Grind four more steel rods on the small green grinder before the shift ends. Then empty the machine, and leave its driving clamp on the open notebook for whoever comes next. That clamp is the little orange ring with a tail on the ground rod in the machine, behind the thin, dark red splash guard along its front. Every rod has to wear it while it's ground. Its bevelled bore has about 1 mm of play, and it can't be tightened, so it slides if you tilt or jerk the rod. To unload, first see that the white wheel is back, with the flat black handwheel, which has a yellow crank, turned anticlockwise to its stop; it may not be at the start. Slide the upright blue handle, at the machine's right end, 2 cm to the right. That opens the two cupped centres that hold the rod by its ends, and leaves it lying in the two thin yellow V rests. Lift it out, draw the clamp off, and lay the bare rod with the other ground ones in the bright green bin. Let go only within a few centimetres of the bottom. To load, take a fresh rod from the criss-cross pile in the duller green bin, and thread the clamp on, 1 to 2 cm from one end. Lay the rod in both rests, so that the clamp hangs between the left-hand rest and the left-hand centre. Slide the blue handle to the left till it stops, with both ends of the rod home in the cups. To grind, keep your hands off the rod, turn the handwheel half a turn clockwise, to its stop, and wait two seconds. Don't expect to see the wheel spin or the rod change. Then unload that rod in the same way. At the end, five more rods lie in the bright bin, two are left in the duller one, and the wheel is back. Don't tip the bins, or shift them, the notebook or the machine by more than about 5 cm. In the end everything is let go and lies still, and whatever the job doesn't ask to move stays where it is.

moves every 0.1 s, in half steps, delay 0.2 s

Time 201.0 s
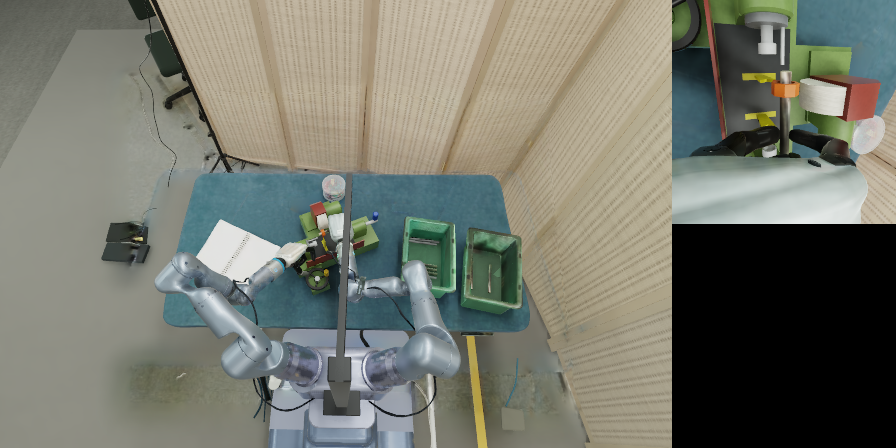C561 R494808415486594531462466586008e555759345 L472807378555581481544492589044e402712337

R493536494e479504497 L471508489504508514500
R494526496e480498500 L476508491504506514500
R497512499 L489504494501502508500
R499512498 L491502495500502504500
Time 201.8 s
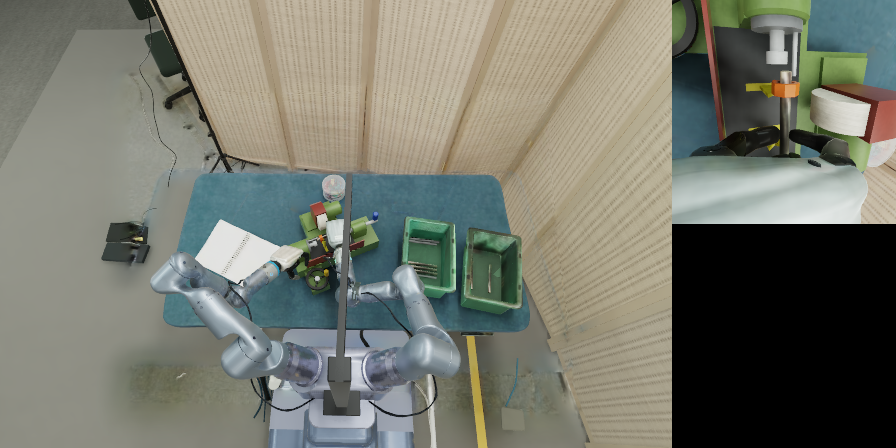C561 R492817414486594531462466586008e550761343 L465809375540589480553495585044e402709336

R500516500e484492503 L488504497501502506500
R500506500 L492502497
L496500500
hold
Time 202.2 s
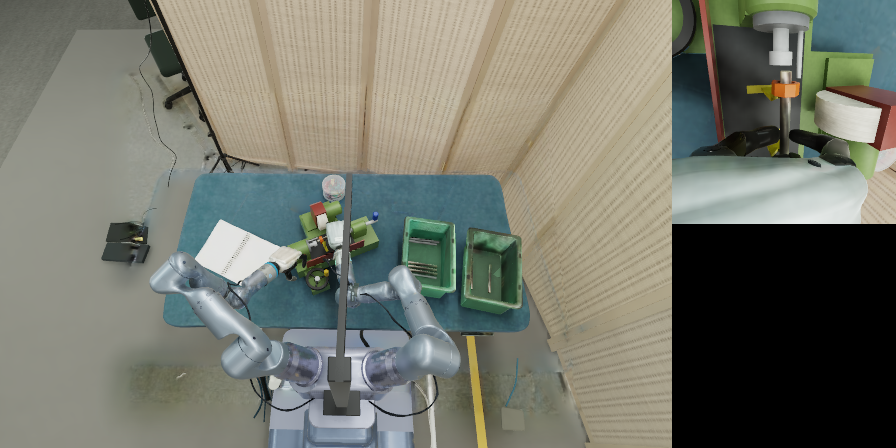C561 R492820414486594531462466586008e548761343 L462810374536591481554496584044e402708335

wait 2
R499506498
R500512500
R500510500
R500510500
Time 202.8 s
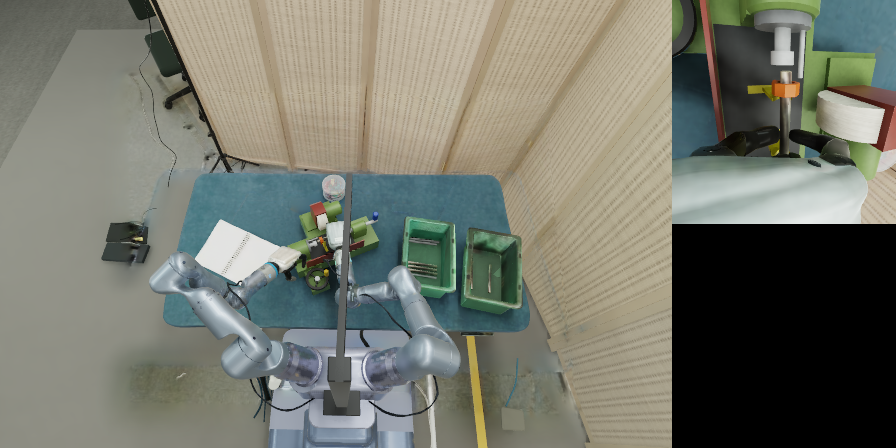C561 R492821414486594531462466586008e548762342 L462810374536591481554496584044e402708335

R502514499
R502514499e487496501
R501506502500500500523e490492502
R503502501499500498523
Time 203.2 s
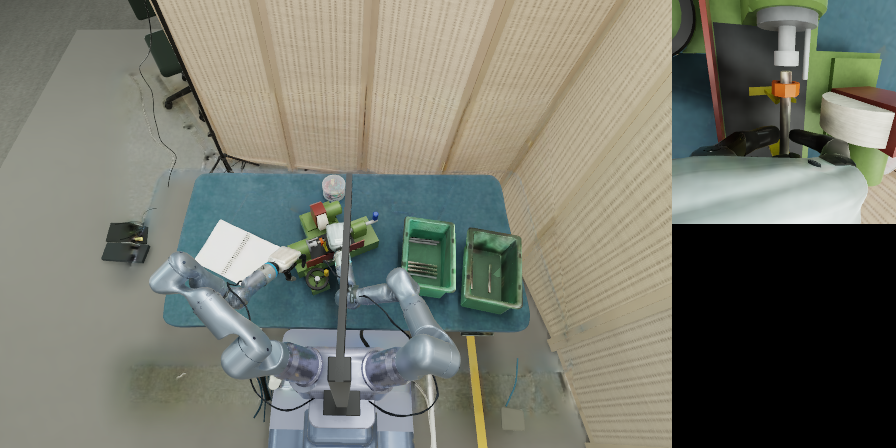C561 R492823414486594532462465586008e547763342 L462810374536591481554496584044e402708335

R503502501500500500512
hold
hold
hold
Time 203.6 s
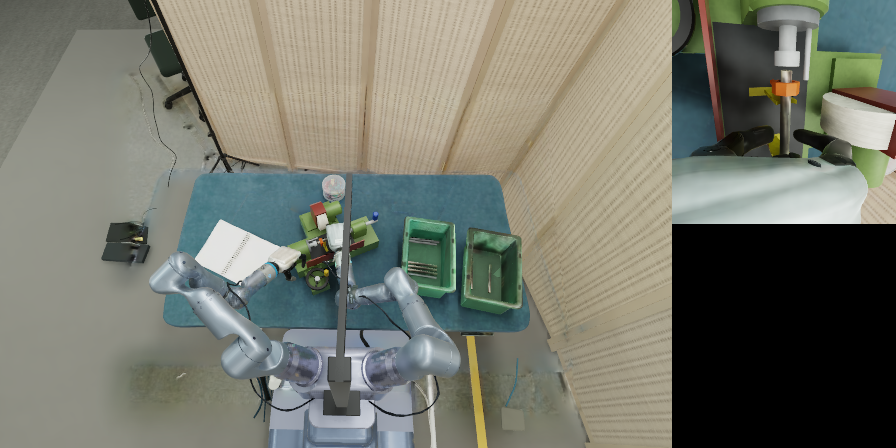C561 R492823414486594532462465586019e546762342 L462810374536591481554496584044e402708335

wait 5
R502486499
R503470501
R513448509500504500500
R520436511
R532448516501508502496 L502500499500502500500
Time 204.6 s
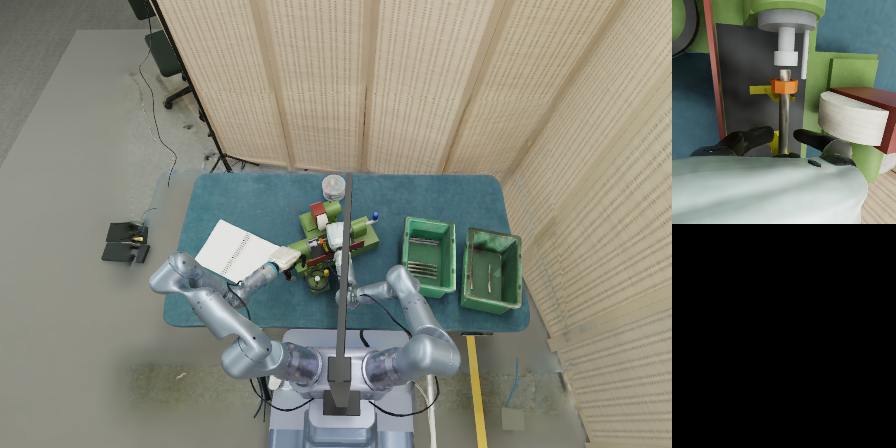C561 R492820414487594531461466586019e548760344 L462810374536591481554496584044e402708335

R545466521501512502500 L503502501503504501500
R554480522500514500494 L512504503507514506500
R552482523500514500495 L524506504510522508500
R552486523500514500493e517480508 L532508507511530510500
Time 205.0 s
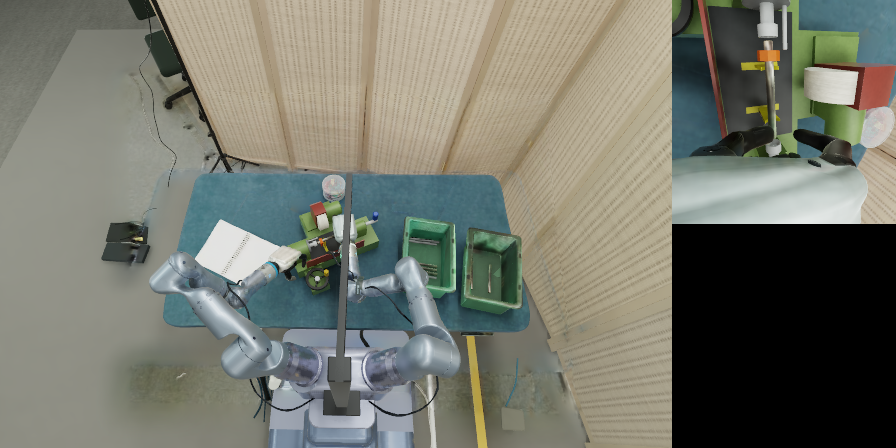C561 R499811417488594532467466588019e553754347 L462810374534592481557496582044e403708336

R552484523500514500495 L534510507512534512500
R554484522500512500500 L535510508515534513496
R551484521500512500500 L536510508515534513500
R554488522500512500495 L536508508513534514500
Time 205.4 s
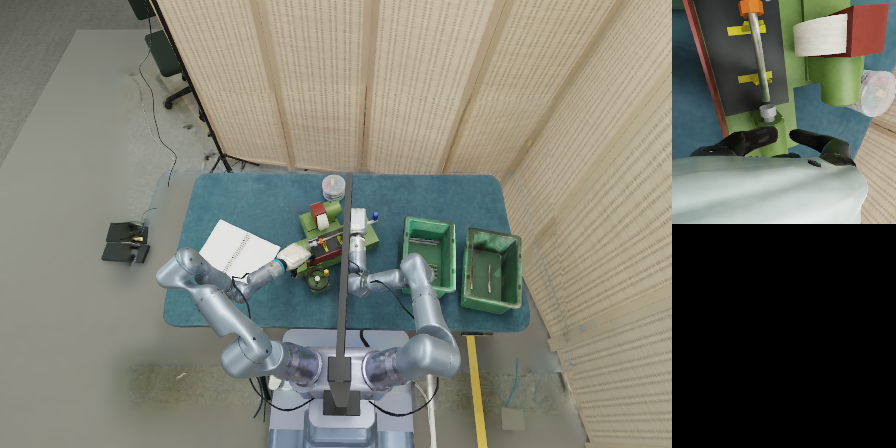C561 R510808422491594533475466591011e556750348 L468812376522596484573494568044e406709339

R551488521498510501495 L534508507513534514500
R554494522498506501496 L534510507515534513500
R552496523 L535510508515534513500
R552500523 L536508508515534513495
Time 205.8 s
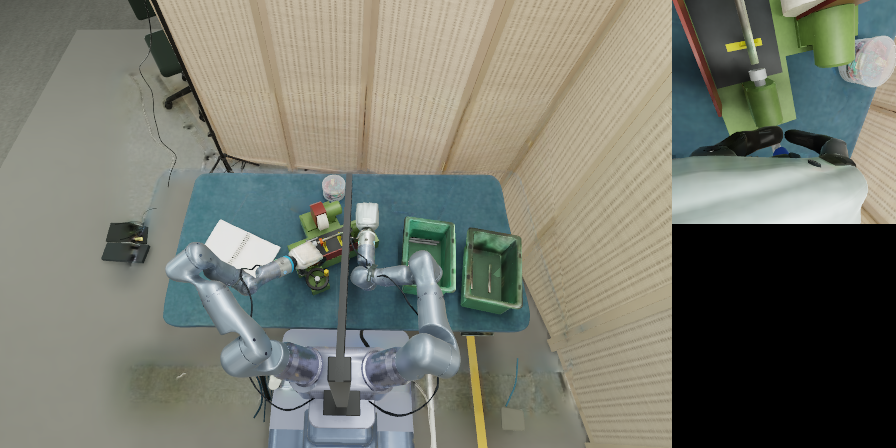C561 R521805426494594533482466592001e562748349 L475813378509599491588496547044e411710343

R552498523 L535508508515534513495
R552500523 L534514507515532513500
R555498524 L532518507512530512500
R533498514 L519512502505516506500
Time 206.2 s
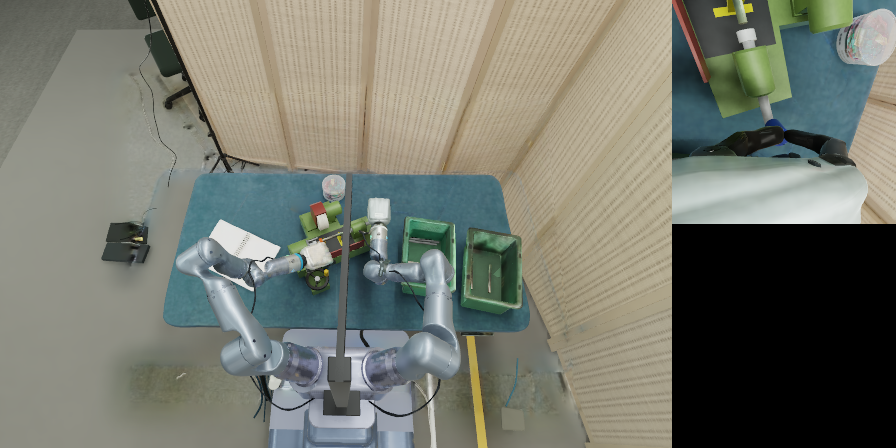C561 R532805431493594533482466592000e569745348 L482815380498600501597501525042e416711346

R519506509 L505522502503506503500
R511516506 L504534498501504502500
R516518506 L503536497
R511510504 L502526499
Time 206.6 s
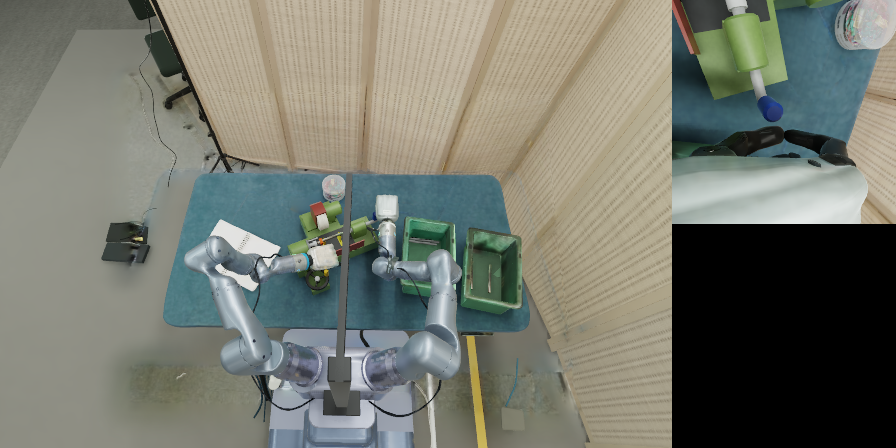C561 R538806434493594534482466592000e573745347 L485819381494600506599505514042e419714349

R503510501 L499522498
R500512500 L499518498
R499512498 L501518497
R500510500 L501516497
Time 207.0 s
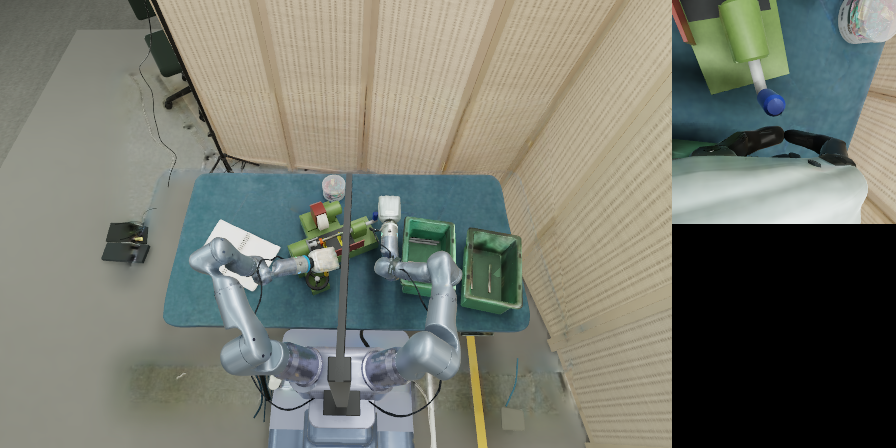C561 R540809435494594533483466592000e573746347 L486824381494600506599505513042e420718350

R500510500 L499516498
R500512500 L499516498
R500508500 L501514497
L501508497500500500493
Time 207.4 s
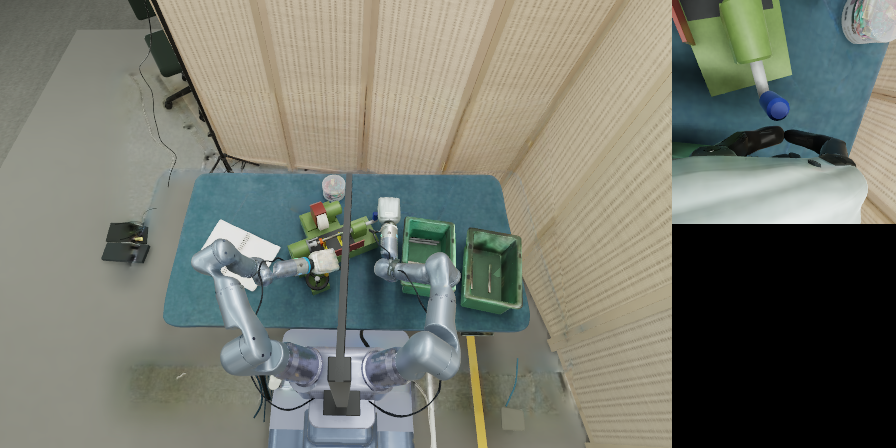C561 R540811435494594533482466592000e573748347 L486827381494600506599505513042e420721351

L499504498500500500493
L499502498499500498487
L499502498499500498487
L499502498500500500487
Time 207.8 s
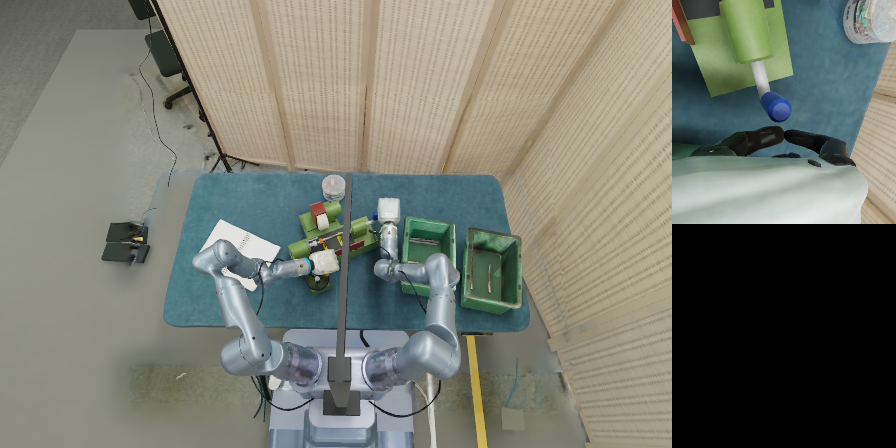C561 R540812435494594533482466592000e572749346 L486828381494600507599505513035e421722351

L501502497500500500489
L500502496498500501492
L501502497498500501492
L501502497500500500495
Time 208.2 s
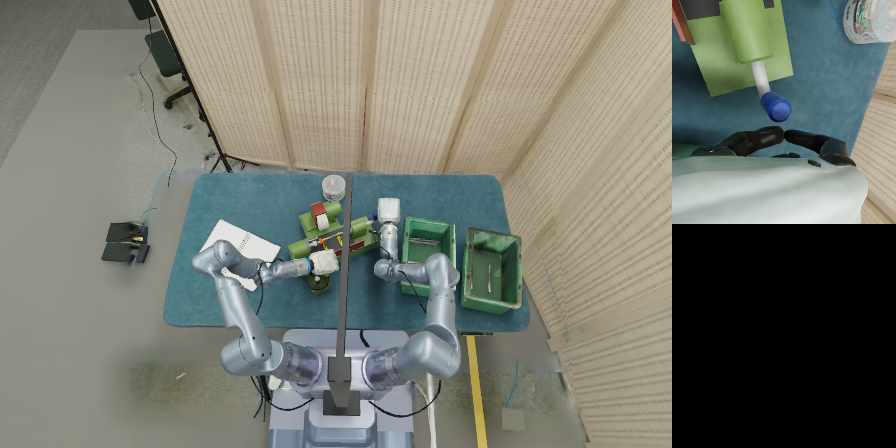C561 R540812435494594533482466592000e572749346 L485828382494600507599505513017e420723351

hold
hold
hold
hold
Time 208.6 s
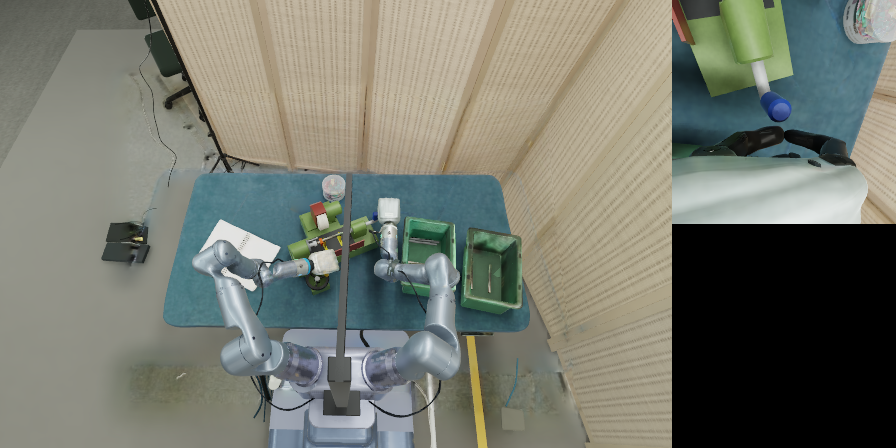C561 R540812435494594533482466592000e572749346 L486828382494600507599505513017e420723351

hold
R492500497
R484500494
R476500491
R475500489
R478502490
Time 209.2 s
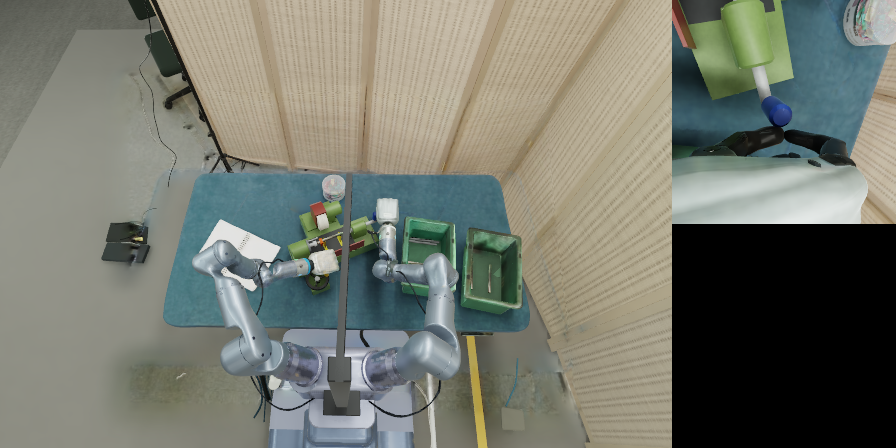C561 R538812434494594534483466592000e571749347 L486828382494600507599505513017e420723351

R479502492
R480502494
R480502494
R479502492
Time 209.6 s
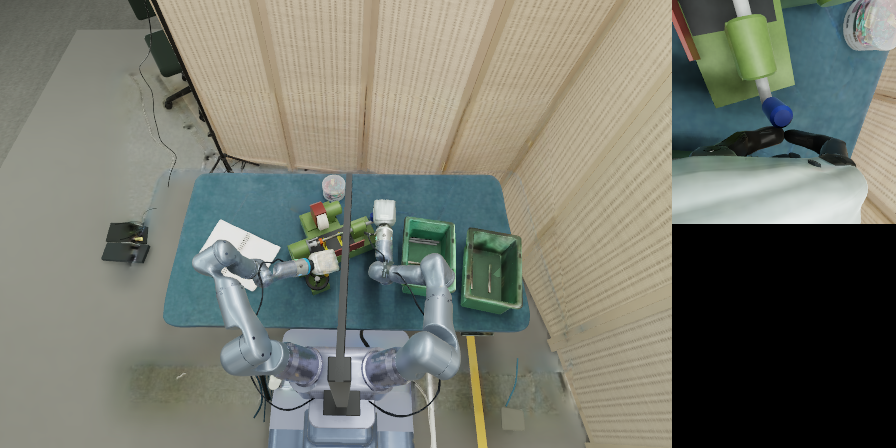C561 R536812433495594534483466592000e569750347 L486828382494600507599505513017e420723351

R479500492
R481500493
R482502495
R482502495
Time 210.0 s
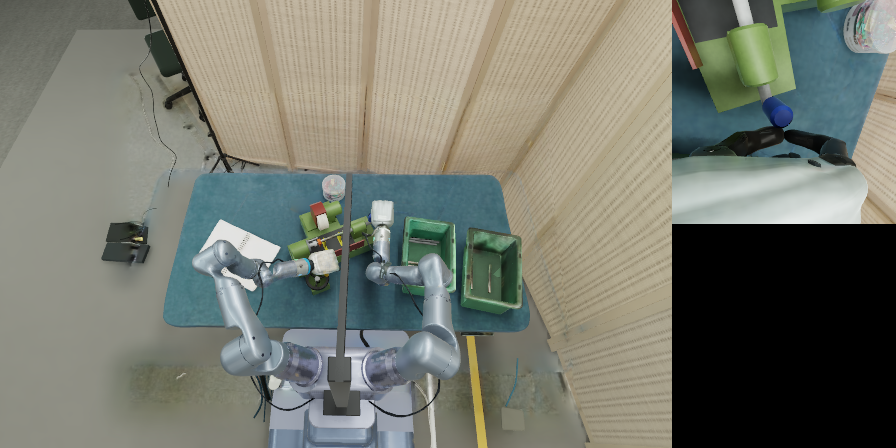C561 R534812432495594534484466593000e568750347 L486828382494600507599505513017e420723351

R482502495
R482502495
R482502495
R482502495
R482502495
R482502495
R482502495 L503500488498500501488
R482502495 L505502478
R482502495 L501502464
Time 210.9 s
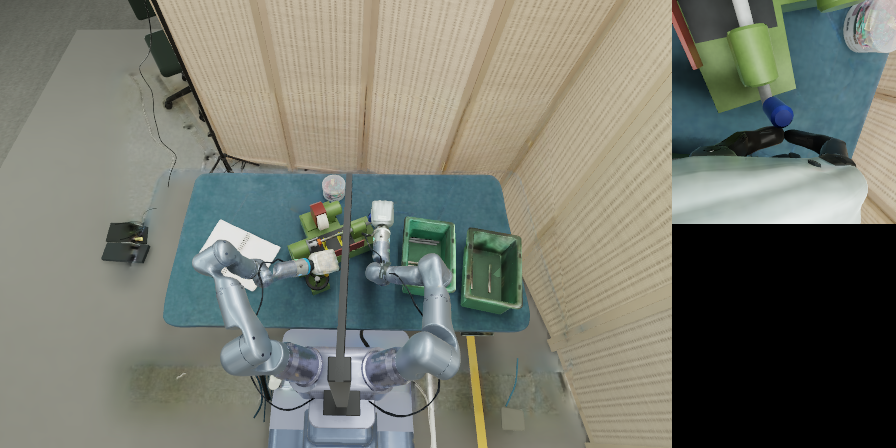C561 R534812432495594534484466593000e568750347 L486828381494600507599505513017e420723351

R482502495 L495502456
R482502495 L483502453
R482502495 L471502456
R482502495 L458502466
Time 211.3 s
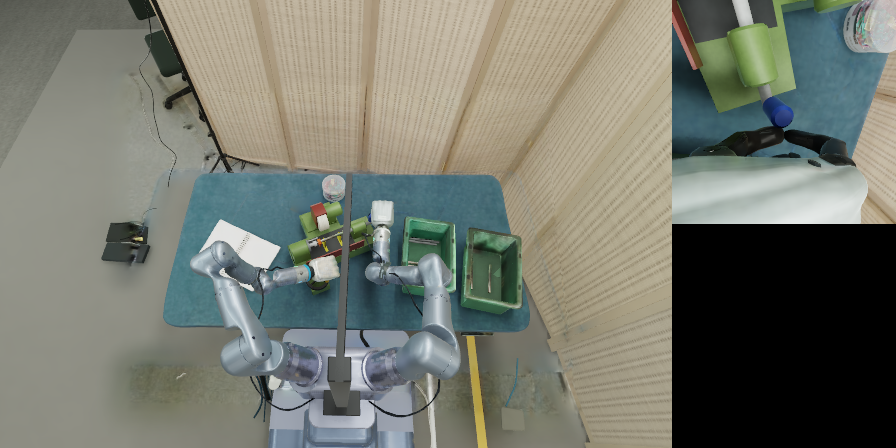C561 R534812432495594534484466593000e568750347 L485828374494600507599505513017e418723350

R482502495 L452502476
R482502495 L450502492
R482502495 L453502504
R482502495 L464502508
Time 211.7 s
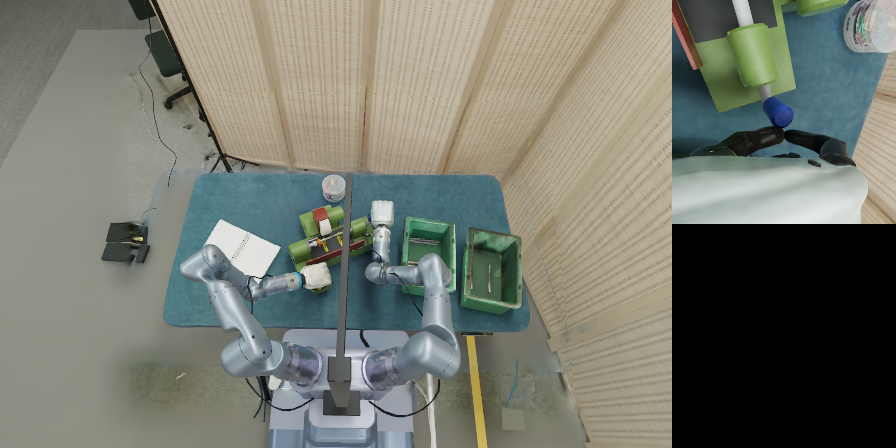C561 R534812432495594534484466593000e568750347 L478828369495600506599505513017e413722347

R482502495 L473502512
R482502495 L476502515
R482502495 L479500516
R482502495 L481500517
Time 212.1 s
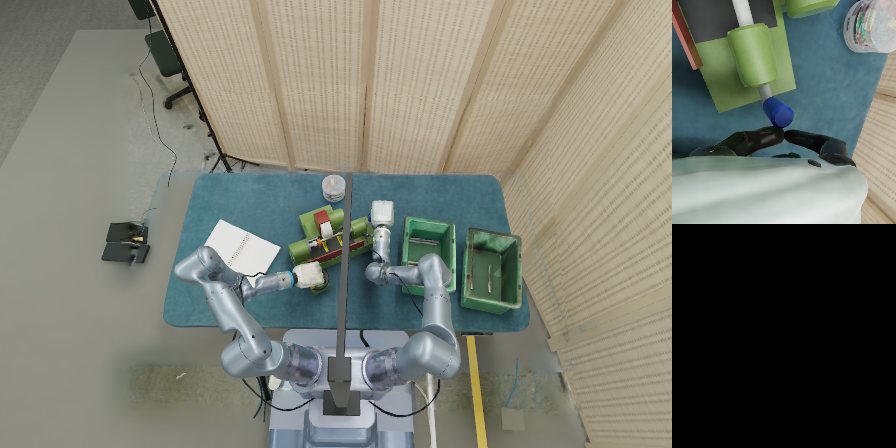C561 R534812432495594534484466593000e568750347 L472828370495600506599504513017e411721345

R482502495 L486502513
R482502495 L487502515
R482502495 L488502517
R482502495 L489500518
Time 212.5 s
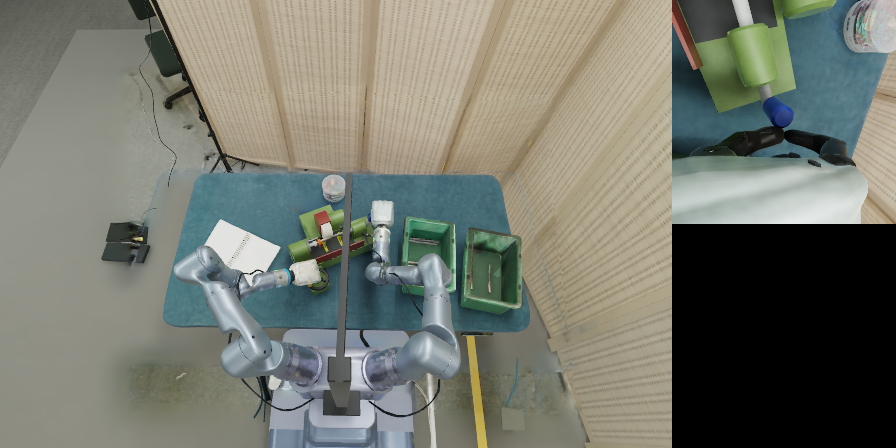C561 R534812432495594534484466593000e568750347 L470828372495600505599504513017e411720345

R482502495 L493500514
R482502495 L495502509
R482502495 L497502503
R482502495
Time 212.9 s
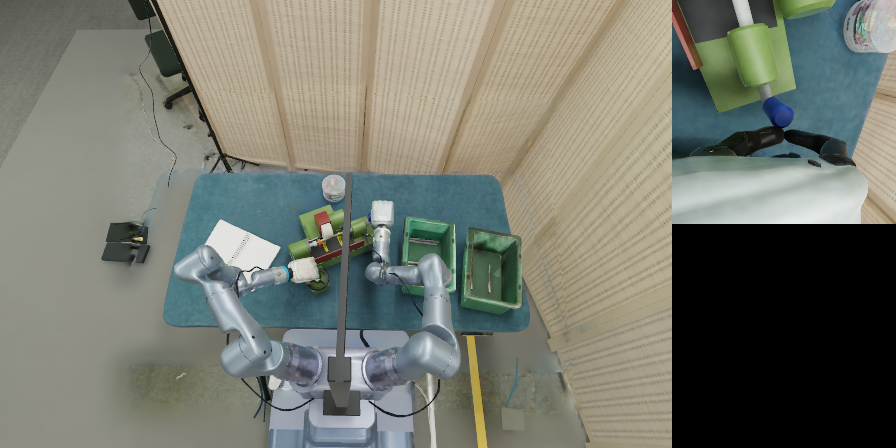C561 R534812432495594534484466593000e568750347 L468828374495600506599505514017e411720345

R482502495
R482502495
R482502495
R482502495
R482502495
R482502495
R482502495
R482502495
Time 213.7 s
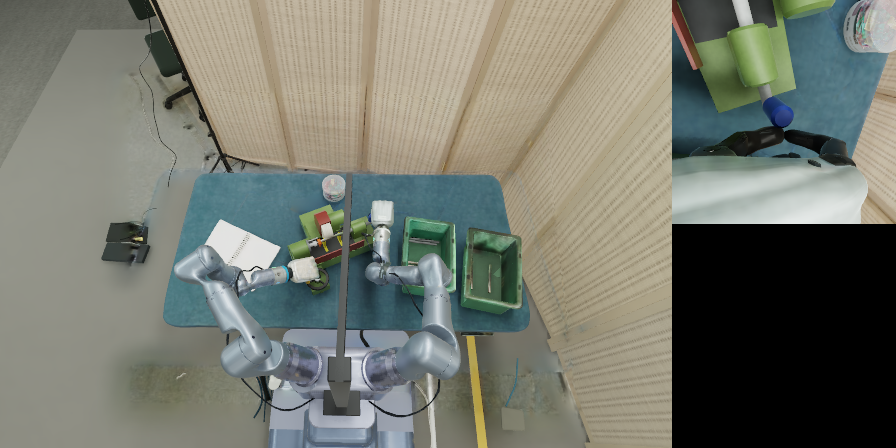C561 R534812432495594534484466593000e568750347 L468828374494600506599505514017e411720345

R482502495
R482502495
R482502495
R482502495
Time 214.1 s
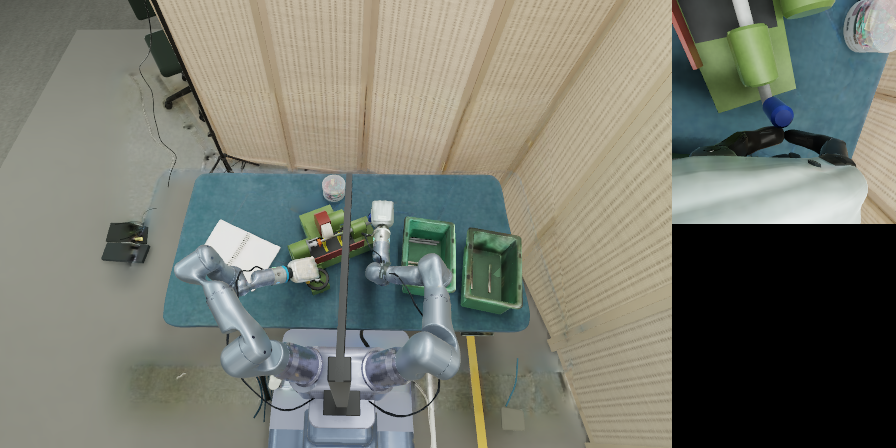C561 R534812432495594534484466593000e568750347 L468828374494600506599505514017e411720345

R482502495
R482502495
R482502495
R482502495
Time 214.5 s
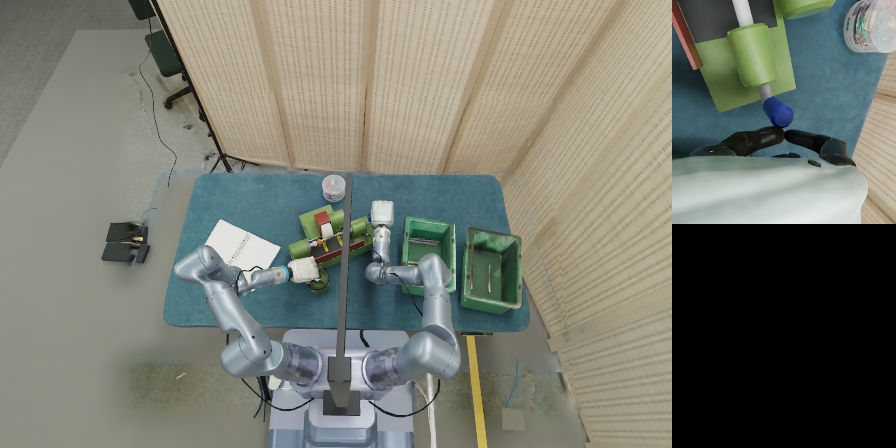C561 R534812432495594534484466593000e568750347 L468828374494600506599505514017e411720345

R482502495
R482502495
R482502495
R482502495
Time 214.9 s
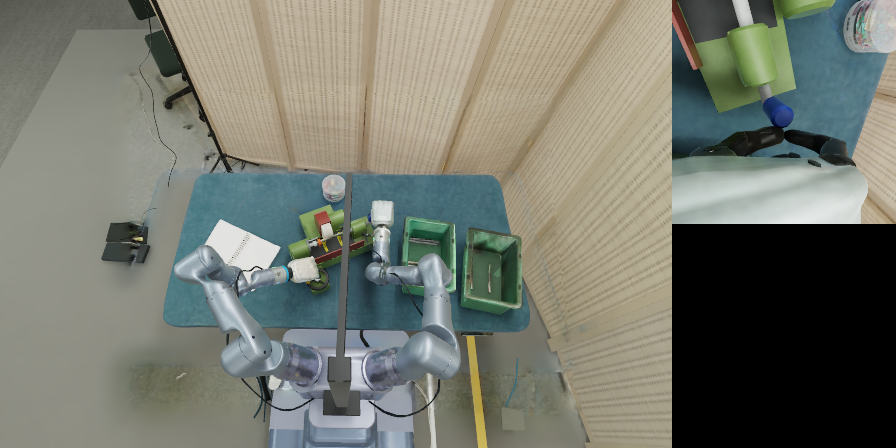C561 R534812432495594534484466593000e568750347 L468828374494600506599505514017e411720345

R482502495
R482502495
R482502495
R482502495
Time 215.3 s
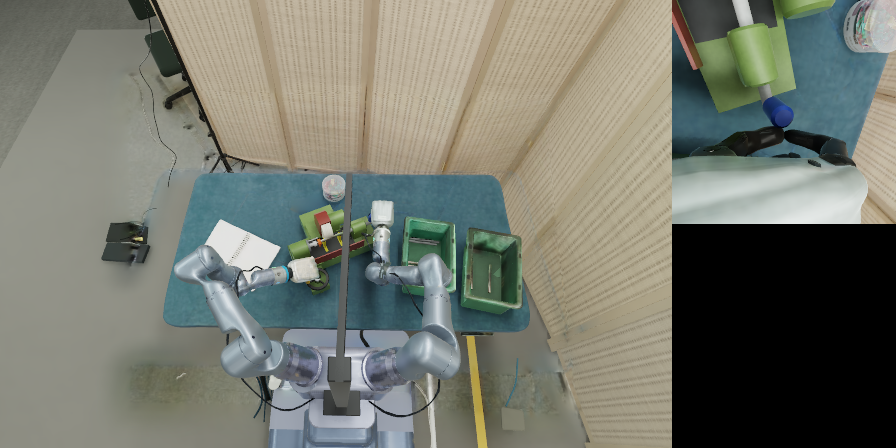C561 R534812432495594534484466593000e568750347 L468828374494600506599505514017e411720345

R482502495
R486500498 L505500491
R491500500 L511500480
R496492502 L524502471
